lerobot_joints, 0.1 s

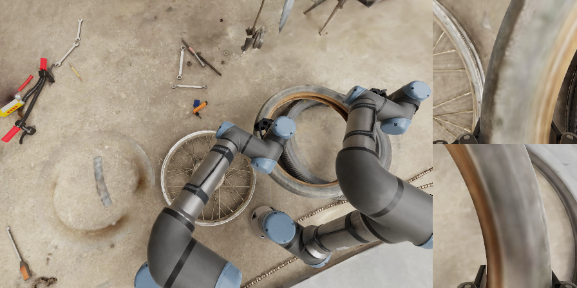R joints -143 -113 -90 -66 90 -50, 276 -843 133, 1 0 -100, -6 -100 0, 61. L joints -142 -118 -81 -71 89 -49, 307 -350 136, -1 0 -100, -6 -100 0, 65. Camera 163 -61 1051, 27 -10 -96, -35 -94 0
{"right_j1.pos": -143.0, "right_j2.pos": -113.5, "right_j3.pos": -89.6, "right_j4.pos": -66.5, "right_j5.pos": 90.4, "right_j6.pos": -49.8, "right_grip.pos": 70, "left_j1.pos": -141.9, "left_j2.pos": -118.3, "left_j3.pos": -81.2, "left_j4.pos": -71.1, "left_j5.pos": 89.3, "left_j6.pos": -48.5, "left_grip.pos": 75}

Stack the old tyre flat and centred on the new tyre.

{"right_j1.pos": -144.7, "right_j2.pos": -115.8, "right_j3.pos": -86.2, "right_j4.pos": -67.4, "right_j5.pos": 90.5, "right_j6.pos": -51.5, "right_grip.pos": 24, "left_j1.pos": -143.5, "left_j2.pos": -120.8, "left_j3.pos": -77.9, "left_j4.pos": -71.9, "left_j5.pos": 89.1, "left_j6.pos": -50.2, "left_grip.pos": 29}
